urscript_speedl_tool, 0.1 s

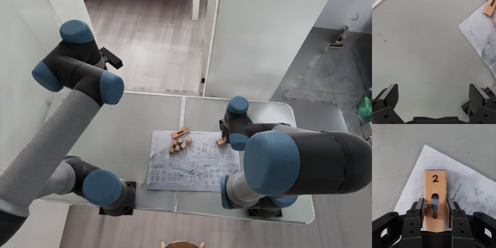R 192 973 449, 0 100 -1, 44 -1 -90, 26. L -297 687 494, -1 100 0, 75 1 -66, 85. Camera 1008, 0 88 47, 100 0 0

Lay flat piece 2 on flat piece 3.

speedl(in_tool([0.000, 0.000, 0.000, 0.00, 0.00, 0.00]), a=5) # right
rq_move(254) # right
speedl(in_tool([0.000, 0.000, 0.000, 0.00, 0.00, 0.00]), a=5) # left
rq_move(0) # left
